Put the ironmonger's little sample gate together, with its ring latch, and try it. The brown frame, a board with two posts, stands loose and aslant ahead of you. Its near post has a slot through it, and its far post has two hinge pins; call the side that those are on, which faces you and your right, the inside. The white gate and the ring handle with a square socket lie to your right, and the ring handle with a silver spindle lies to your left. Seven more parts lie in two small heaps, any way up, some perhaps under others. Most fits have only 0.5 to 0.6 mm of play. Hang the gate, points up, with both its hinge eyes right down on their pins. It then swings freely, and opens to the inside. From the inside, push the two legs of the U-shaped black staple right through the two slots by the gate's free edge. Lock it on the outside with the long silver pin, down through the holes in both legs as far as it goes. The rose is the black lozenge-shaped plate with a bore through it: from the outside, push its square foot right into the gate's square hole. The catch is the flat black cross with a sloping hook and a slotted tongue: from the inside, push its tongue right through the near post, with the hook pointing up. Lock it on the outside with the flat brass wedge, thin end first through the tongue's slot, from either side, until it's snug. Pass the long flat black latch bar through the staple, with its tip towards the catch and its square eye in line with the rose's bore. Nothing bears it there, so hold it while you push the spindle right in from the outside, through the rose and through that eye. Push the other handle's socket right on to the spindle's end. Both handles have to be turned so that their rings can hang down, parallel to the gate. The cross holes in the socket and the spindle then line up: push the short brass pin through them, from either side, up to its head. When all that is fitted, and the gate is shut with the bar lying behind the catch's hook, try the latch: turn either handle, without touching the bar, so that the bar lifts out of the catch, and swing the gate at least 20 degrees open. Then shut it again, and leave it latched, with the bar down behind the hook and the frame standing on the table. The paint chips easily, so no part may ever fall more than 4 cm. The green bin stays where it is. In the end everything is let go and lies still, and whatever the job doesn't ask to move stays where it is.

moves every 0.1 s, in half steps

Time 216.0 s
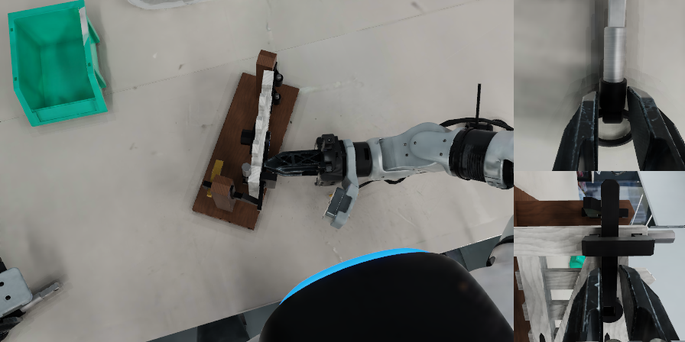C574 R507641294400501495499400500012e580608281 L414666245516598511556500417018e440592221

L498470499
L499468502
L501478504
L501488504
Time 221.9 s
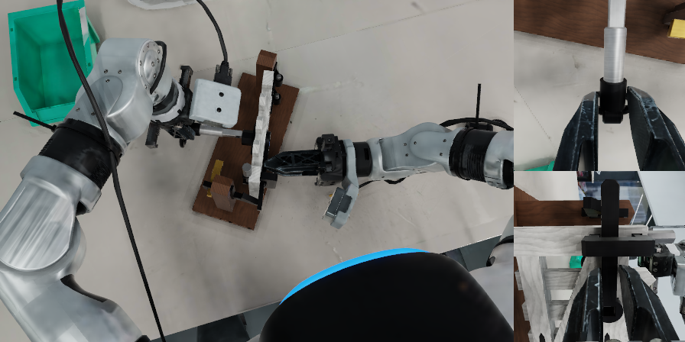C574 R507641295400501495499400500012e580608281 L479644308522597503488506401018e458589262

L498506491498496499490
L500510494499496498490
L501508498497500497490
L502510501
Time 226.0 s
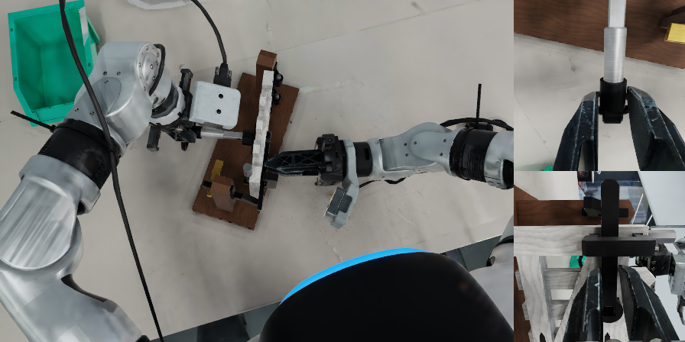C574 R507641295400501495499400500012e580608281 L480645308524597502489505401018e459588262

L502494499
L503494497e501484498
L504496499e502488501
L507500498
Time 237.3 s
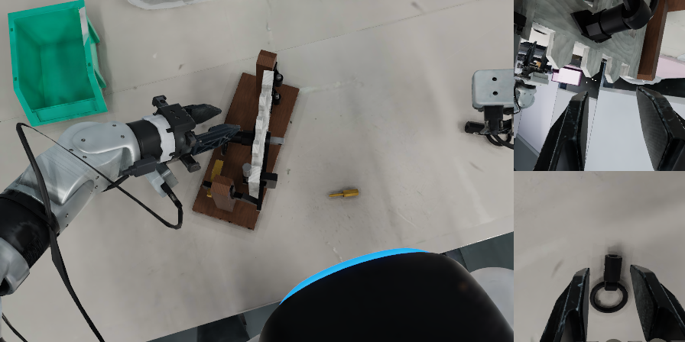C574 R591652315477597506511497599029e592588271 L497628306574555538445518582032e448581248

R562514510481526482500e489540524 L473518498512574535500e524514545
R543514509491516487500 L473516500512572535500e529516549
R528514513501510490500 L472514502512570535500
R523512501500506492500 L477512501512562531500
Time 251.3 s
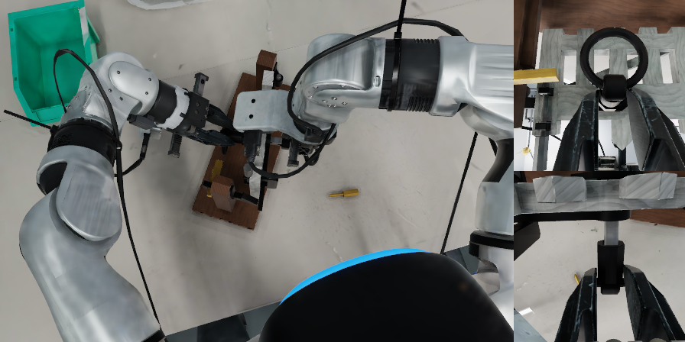C574 R519641301495600504514497599018e554578290 L499642303568573490515500599018e464592266

R497502503
R496502501
hold
hold
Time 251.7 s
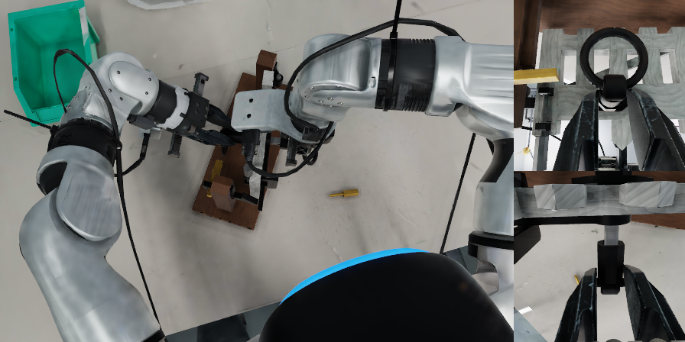C574 R518641301495600504513497599018e553578290 L499642303568573490515500599018e464592266

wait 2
R498500501
R496498501501502498490
R494498500
R495498503501498498490
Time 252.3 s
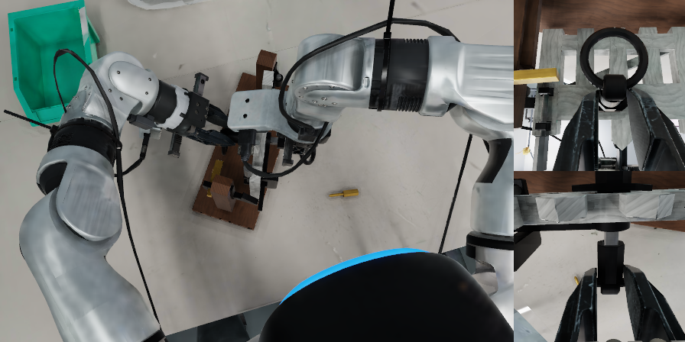C574 R517641301496600504514497599018e552578290 L499642303568573490515500599018e464592266

R495500503499498502490
R495502503
R491502502
R492502500501502502490
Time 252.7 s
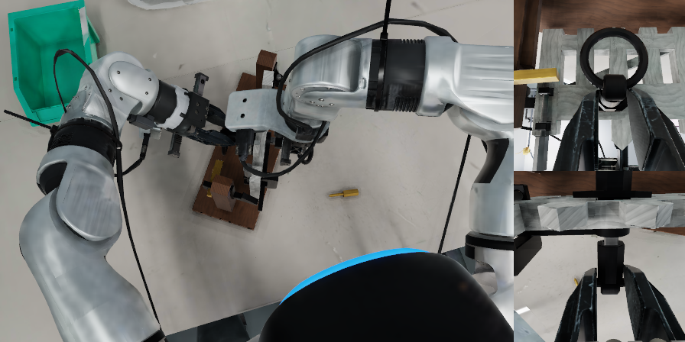C574 R516641302495600504513497599018e551579290 L499642303568573490515500599018e464592266

R492500500
R492498498498504499490
R492498500
R493498502499500498490
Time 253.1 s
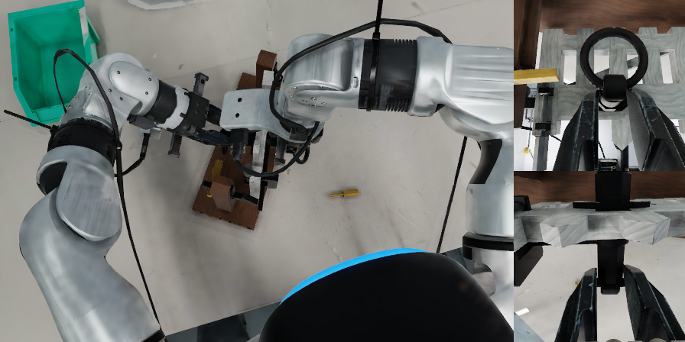C574 R515641302496600504514497599018e550579290 L499642303568573490515500599018e464592266

R495500503500498500490
R493500502499496502490
R491502502501498504490
R489502501
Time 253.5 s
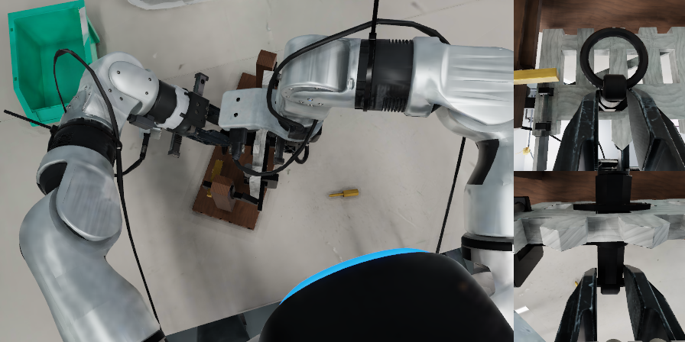C574 R515641302496600504513497599018e549579290 L499642303568573490515500599018e464592266

R487500500501502504490
R487500500499504502490
R487500500
R487498500499498502490
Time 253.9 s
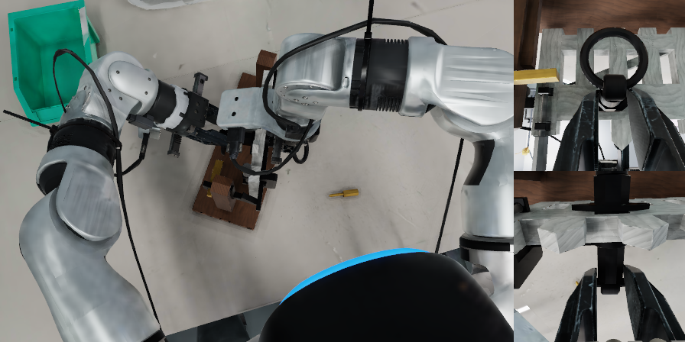C574 R515641302498600503515497599018e548579290 L498642303567573490515500599018e464592266

R487500502
R487500502501494504490
R493500502502496507490
R498500499502498507490
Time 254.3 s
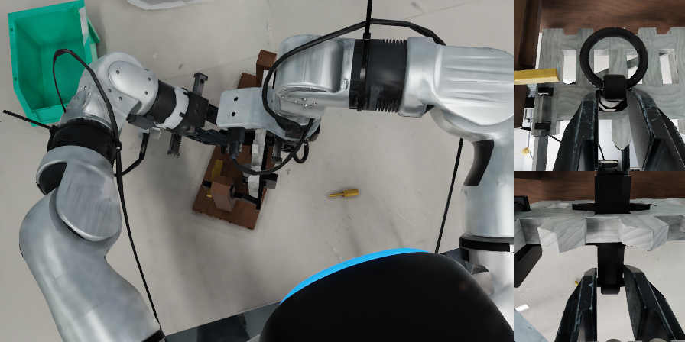C574 R515641302498600503513497599018e548579290 L498642303567573490515500599018e464592266

R496500499502500507490
R496500499
hold
R496500499
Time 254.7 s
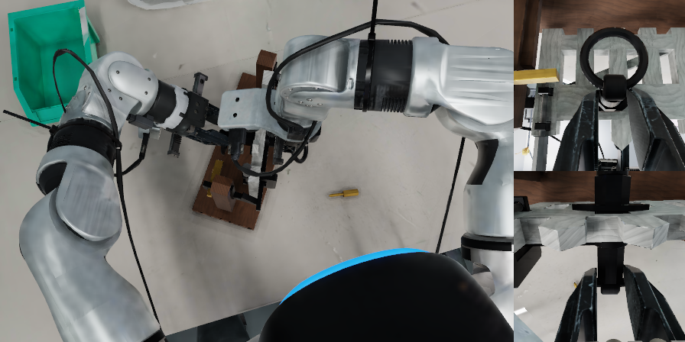C574 R515641302496600505513496599018e549579290 L498642303567573490515500599018e464592266

hold
hold
hold
hold
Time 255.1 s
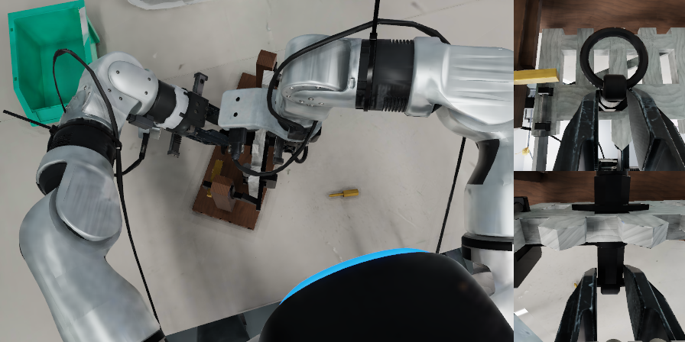C574 R515641302496600504514496599018e549579290 L498642303567573490515500599018e464592266

hold
R498500499500500500515
R498500499500500500515
R500500500498500499512
R506500500
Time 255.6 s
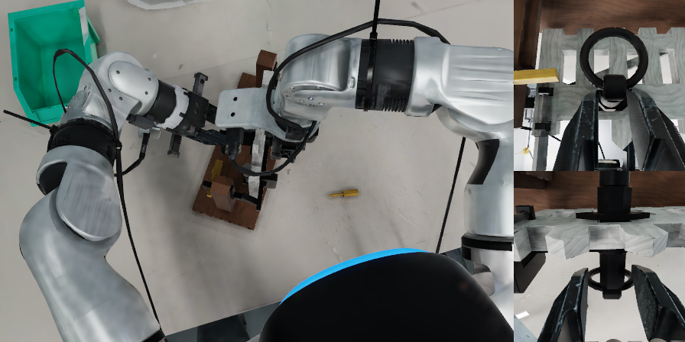C574 R513641302494600503514498599031e549579290 L498642303567573490515500599018e464592266

R506492500
R507486504
R506468502
R506456502
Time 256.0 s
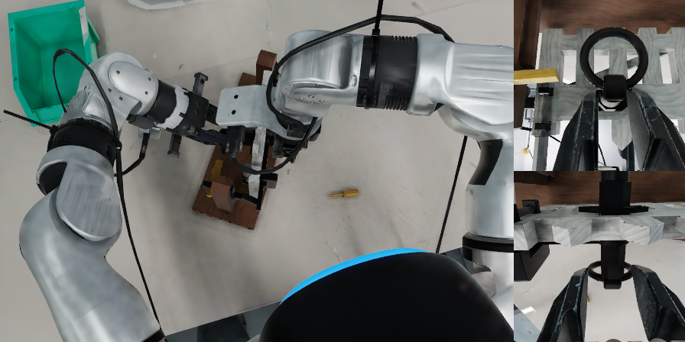C574 R514638301495600503514497599032e551577290 L498642303567573490515500599018e464592266

R534464506506492502500
R560480510508484507500
R573506501510478507500
R565528484510476507500
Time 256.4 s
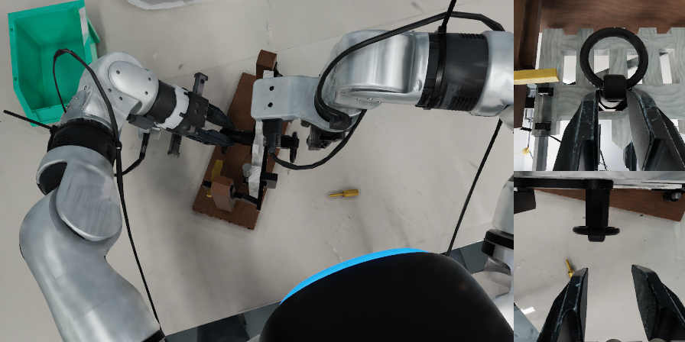C574 R525635302491599507507494600032e562575288 L498642303567573490515500599018e464592266

R562540475508476507500
R538526484507482504500
R534528477506484502496
R538536464505486504500
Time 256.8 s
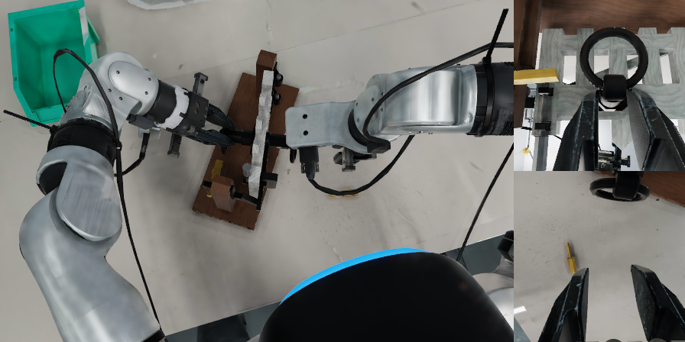C574 R533641299486599509498490600030e573577285 L498642303567573490515500599018e464592266

R553544456505486504500
R533530466503488503500
R526528470503488503500
R525530472504490501500
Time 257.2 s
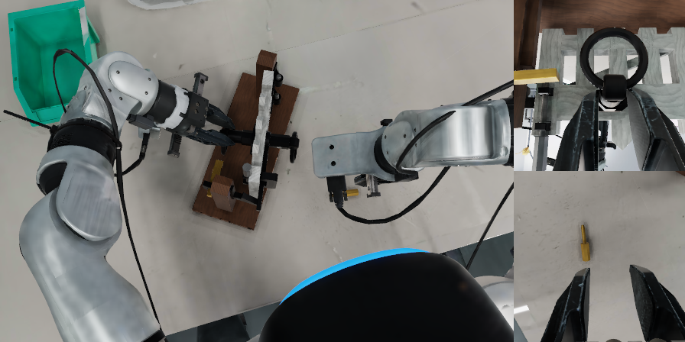C574 R540646293483598511494488599029e581580281 L498642303567573490515500599018e464592266

R530532471504492501500
R520522477502492501500
R516522482
R513524485
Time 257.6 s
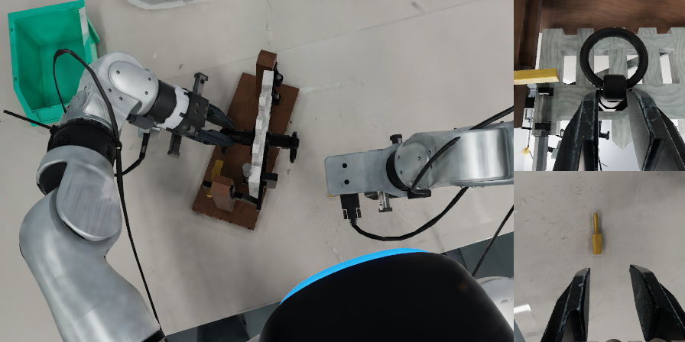C574 R543650290482598512491486599029e585581278 L498642303567573490515500599018e464592266

R513524485500496500500
R512520487
R510514488
R505516491
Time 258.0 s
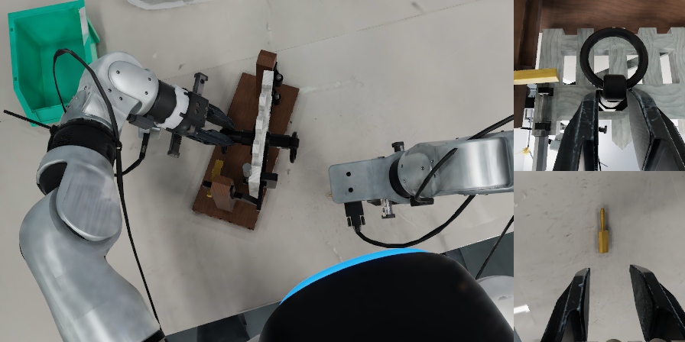C574 R544652289481597513490485598029e586583278 L498642303567573490515500599018e464592266

R504518495
R502522494
R503518497
R504512495
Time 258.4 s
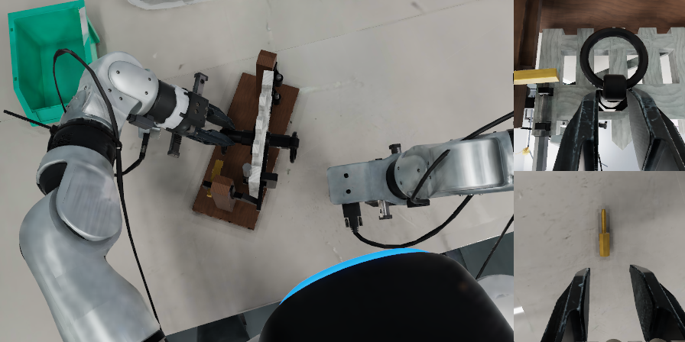C574 R544655289481597513490485598029e585584279 L498642303567573490515500599018e464592266

R504508493
R505506491
R503506490
R503506490
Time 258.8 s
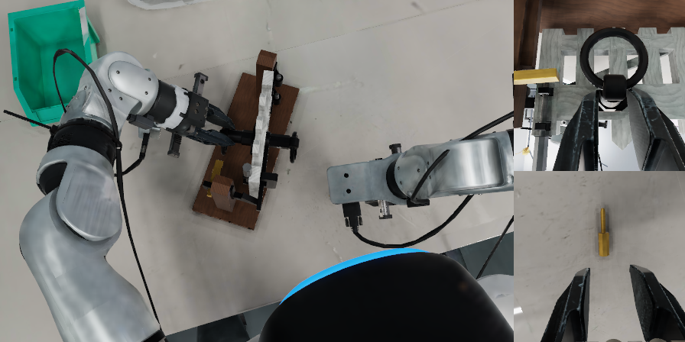C574 R544655289481597513490485598028e585584279 L498642303567573490515500599018e464592266

R502504492
R504504495
R501502498
hold
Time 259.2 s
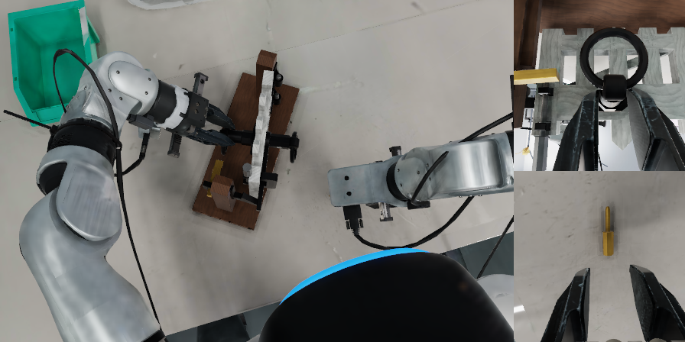C574 R544656288482598512489485598028e584585280 L498642303567573490515500599018e464592266

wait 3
R495514503501502484500
R488526505502504467500
R492530506502506471500
R505526510503508484500
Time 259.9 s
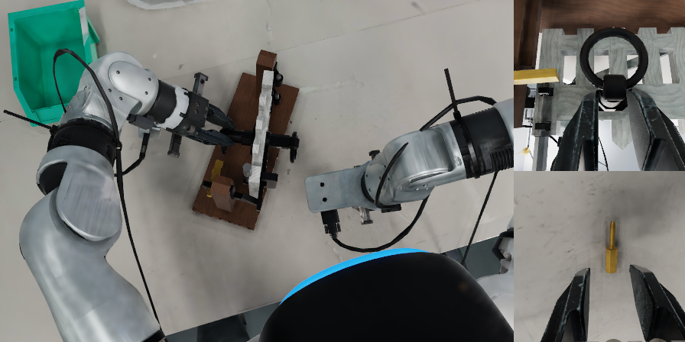C574 R542660289494599513487486598028e575588287 L498642303567573490515500599018e464592266

R507522511501506496500
R500518506
R500512508
R499508504
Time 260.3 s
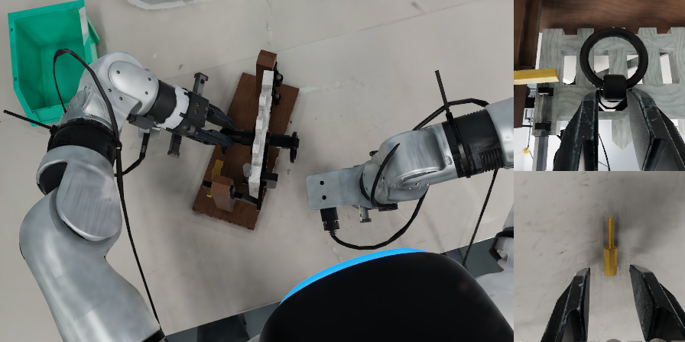C574 R542663289496599513488487598028e574591287 L498642303567573490515500599018e464592266

R499504502
hold
R501500502502500501472
R501500502502500501472
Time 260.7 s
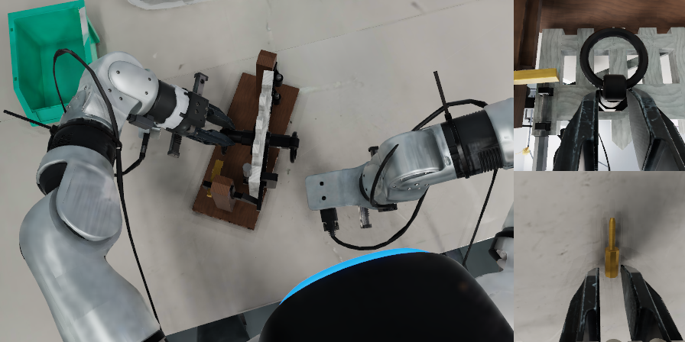C574 R542663289496599513488487598012e574591287 L498642303567573490515500599018e464592266

R499500502502500501486
R501500502502500501492
R502500501500500500492
R500500500500500500492
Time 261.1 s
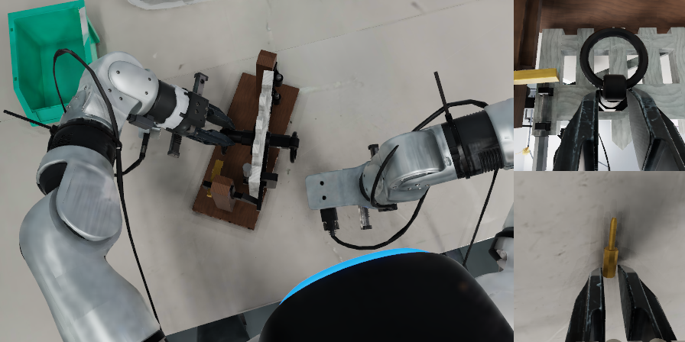C574 R542663290496599514488486598010e574591287 L498642303567573490515500599018e464592266

R500494500
R500490500
R500480500
R498474499
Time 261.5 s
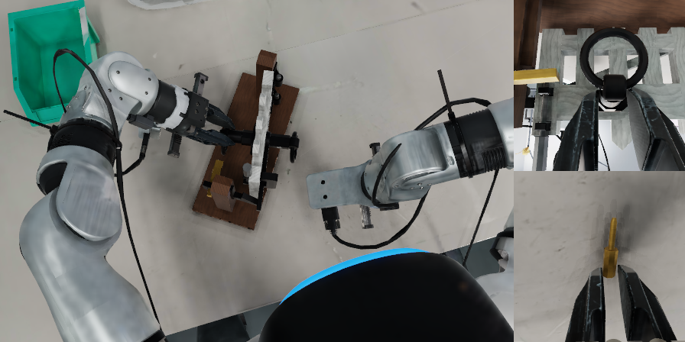C574 R542662290496599514488485598010e575590287 L498642303567573490515500599018e464592266

R498470499
R499470498
R499480498
R499490498
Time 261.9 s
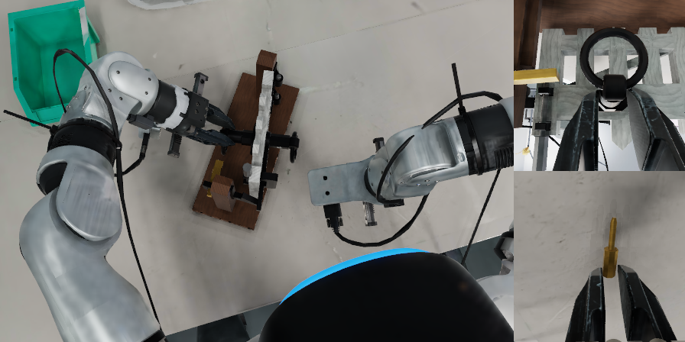C574 R543658290496599514488486598010e575587286 L498642303567573490515500599018e464592266

R499496498
R498496499
R498496501
R498496501
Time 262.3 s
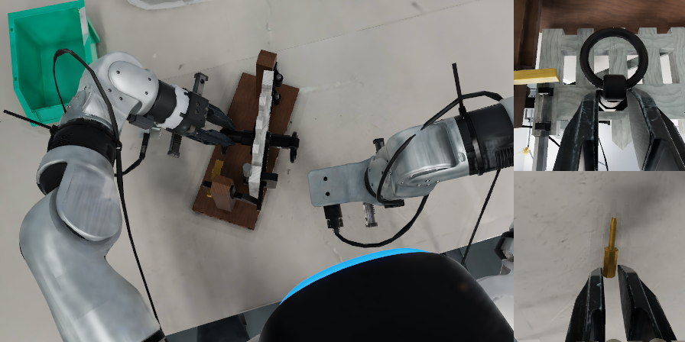C574 R542657290496599514488486598010e575587286 L498642303567573490515500599018e464592266

hold
hold
hold
hold
R496490505505496506492
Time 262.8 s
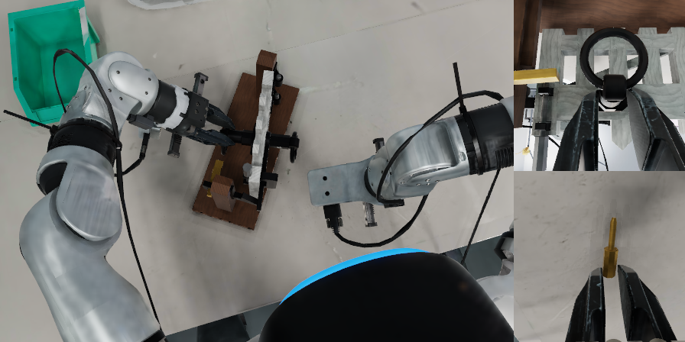C574 R542657290496599514488486598010e576586286 L498642303567573490515500599018e464592266

R491480510507492512492
R480470517512482529492
R472466523519474541492
R466460529526464554492
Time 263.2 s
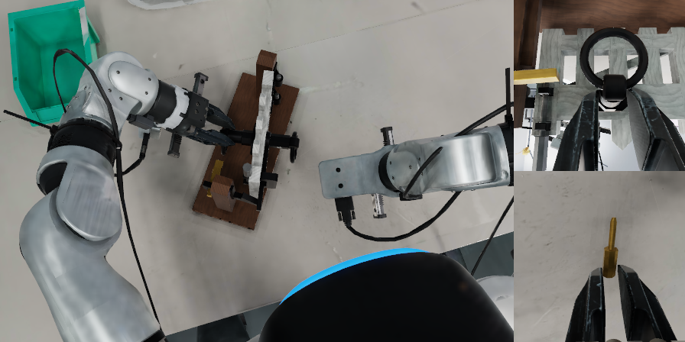C574 R541652294477595521485476596010e584584279 L498642303567573490515500599018e464592266

R459458525528456561492
R455454526531452564492
R453454523531450564492
R456452527532448560492
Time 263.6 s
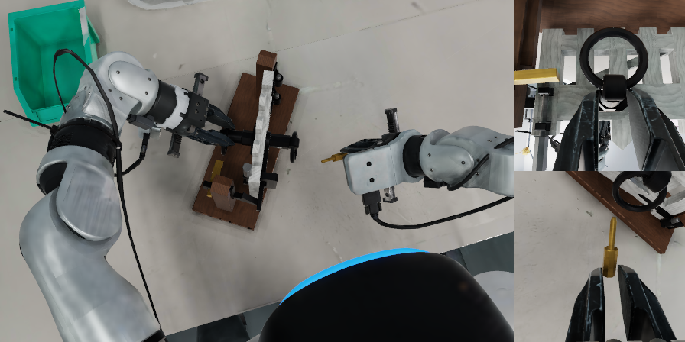C574 R535645300438574526478452585010e592583269 L498642303567573490515500599018e464592266

R460452530533446556492
R457456533537442545492
R457462537538440534492
R459472546541440510492
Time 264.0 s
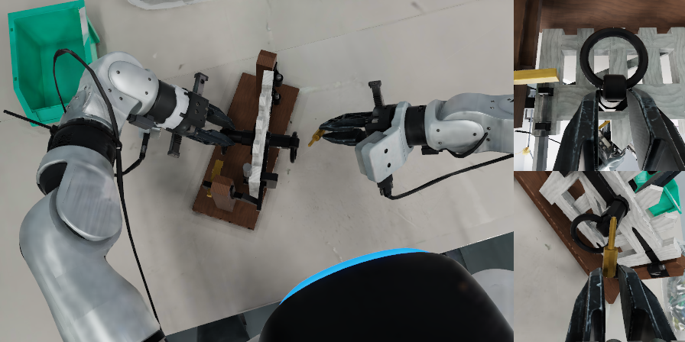C574 R526639307415551512466429562010e588588276 L498642303567573490515500599018e464592266

R463482552544444492492
R467496553544450472492
R470506551546456460492e440512545
R478508546539466460492e448506534
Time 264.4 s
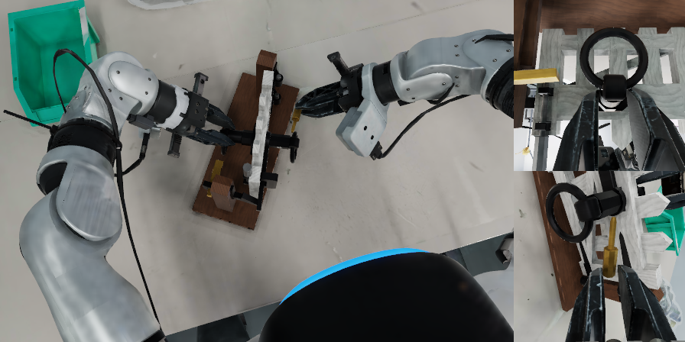C574 R518638315422563499439425527010e578591285 L498642303567573490515500599018e464592266

R480506540535472467492
R485502529527478473492
R488502519521482479492
R491500502514490488492
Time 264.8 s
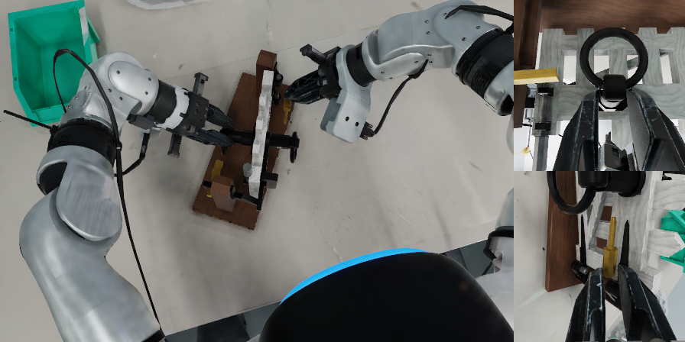C574 R515639319433575500426433506010e571591289 L498642303567573490515500599018e464592266

R493500488508496494492
R493496488
R492494493
R495494503
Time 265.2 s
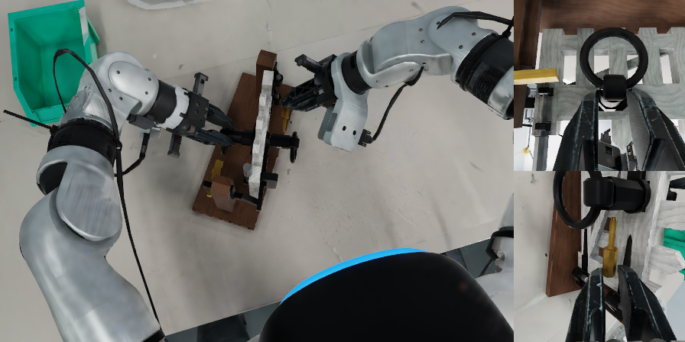C574 R515640317435576500424435504010e572590288 L498642303567573490515500599018e464592266

R496492505
R497492503
R497492503
R497494503
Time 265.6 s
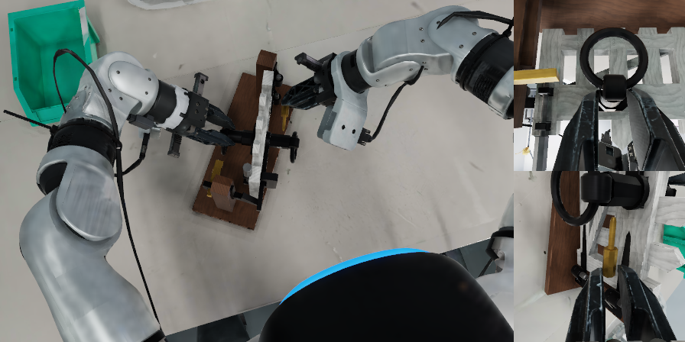C574 R515640317435576500424435504010e572590288 L498642303567573490515500599018e464592266

R499496504
R499496502
hold
hold
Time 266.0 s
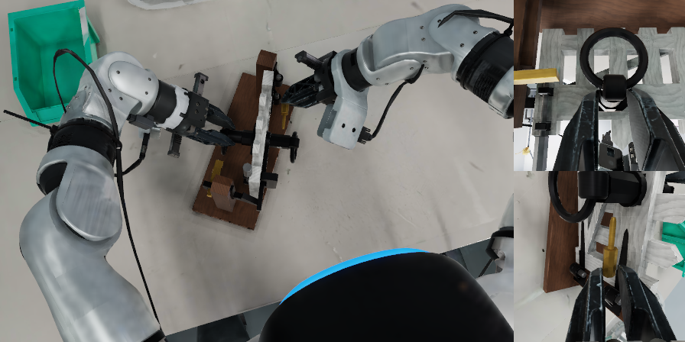C574 R515639317435576501424435503010e572590288 L498642303567573490515500599018e464592266

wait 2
R499500496504500501492
R498500491508500502492
R498502491506500502492
R500506492
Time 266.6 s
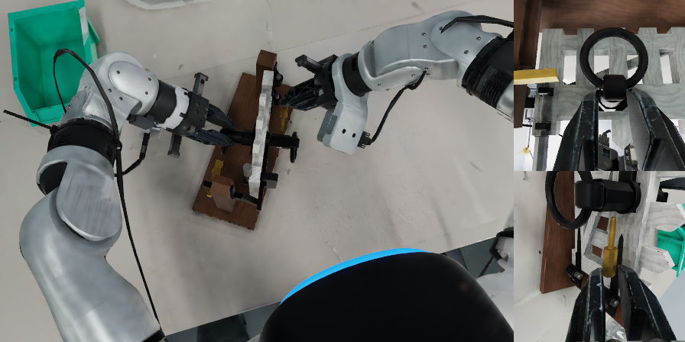C574 R514638316433575503425433502010e574589287 L498642303567573490515500599018e464592266

R501508496
R503506497
R503506497
R502506494
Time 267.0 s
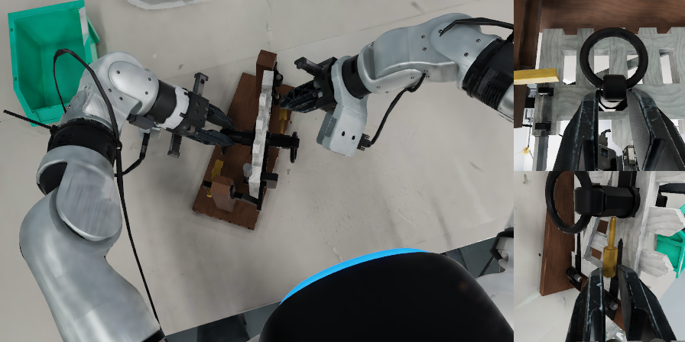C574 R514638315433574503426433501010e574589287 L498642303567573490515500599018e464592266

R503508497
R505508497
R505506497
R503502497502500499492
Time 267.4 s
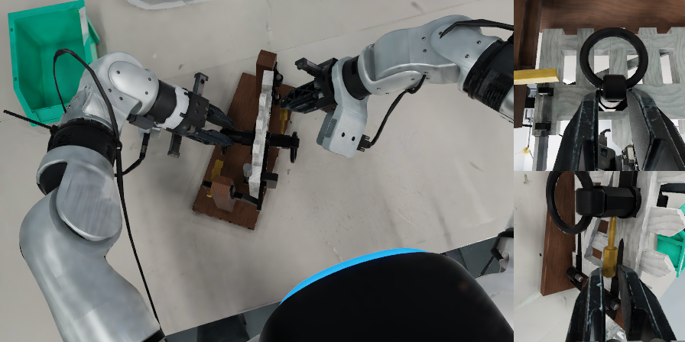C574 R514638315433574503426433502010e575589287 L498642303567573490515500599018e464592266

R501504498
R498504499
R498508499499498498492
R499510498
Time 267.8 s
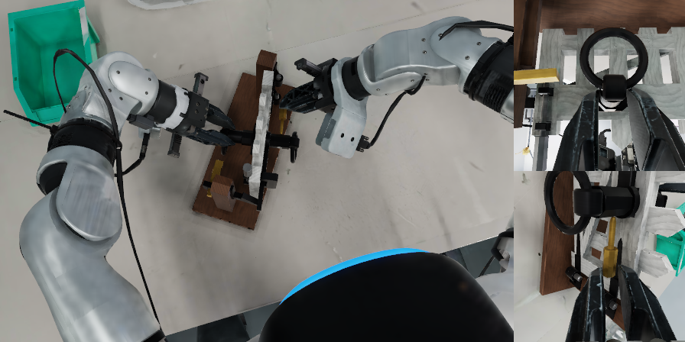C574 R514638315433574504426433502010e575589287 L498642303567573490515500599018e464592266

R501510496
R506510495498500499492
R506506494
R506504494501500498492
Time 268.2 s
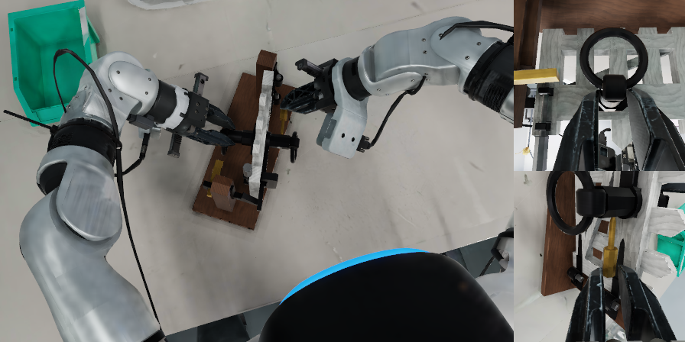C574 R514639315433574504426433502010e575589287 L498642303567573490515500599018e464592266

R502504494
R498506493
R499506496
R499504496
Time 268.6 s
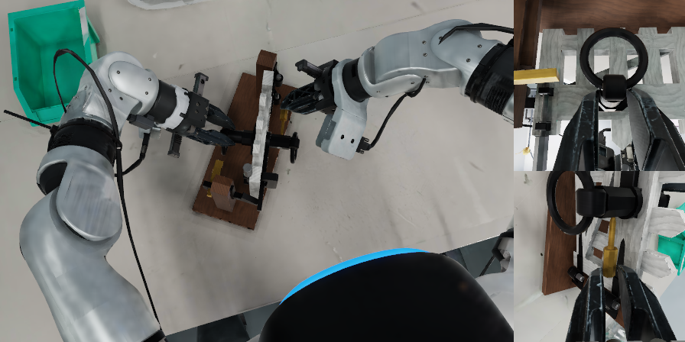C574 R514639315434575505425434502010e575589287 L498642303567573490515500599018e464592266

R500504494
R500504494
R500504494
R500504494
R501504496
R501504496
R501502496
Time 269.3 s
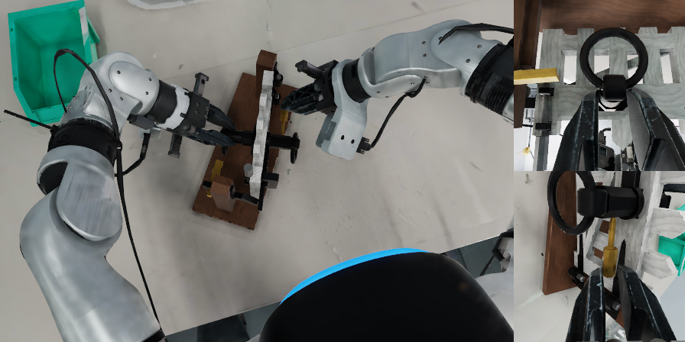C574 R514639315434575505425434502010e575589287 L499642303568573490516500599018e464592266

hold
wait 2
R500502500
R501504502499502502492
R501502504
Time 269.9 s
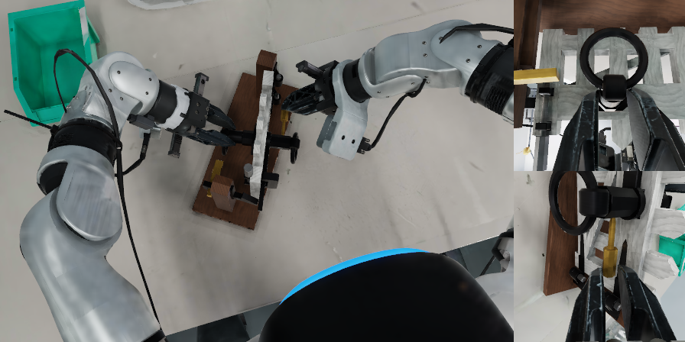C574 R514639314434575504425434502010e575589287 L499642303568573489516500599018e464592266

R500502506
R501498511
R499498510
R500498508
